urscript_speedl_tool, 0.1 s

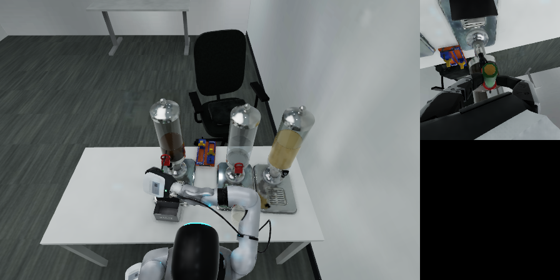R -210 776 438, -12 73 68, -97 -21 6, 18, tips 11 115 167, 7 154 174, -1 112 104, -22 117 102, -41 127 102. L -276 1175 165, 45 87 21, -46 2 89, 31, tips 13 110 163, 20 163 176, 17 112 102, 38 117 97, 57 126 93. Camera 1108, 0 76 65, 100 0 0

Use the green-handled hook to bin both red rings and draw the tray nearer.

speedl(in_tool([0.000, 0.000, 0.000, 0.00, 0.00, 0.00]), a=5) # right
rq_move(255) # right
set_thumb([0.000, 0.000, 0.000]) # right
set_index([0.000, 0.000, 0.000]) # right
set_middle([0.000, 0.000, 0.000]) # right
set_ring([0.000, 0.000, 0.000]) # right
set_little([0.000, 0.000, 0.000]) # right
speedl(in_tool([0.000, 0.000, 0.000, 0.00, 0.00, 0.00]), a=5) # left
rq_move(159) # left
set_thumb([0.000, 0.000, 0.000]) # left
set_index([0.000, 0.000, 0.000]) # left
set_middle([0.000, 0.000, 0.000]) # left
set_ring([0.000, 0.000, 0.000]) # left
set_little([0.000, 0.000, 0.000]) # left
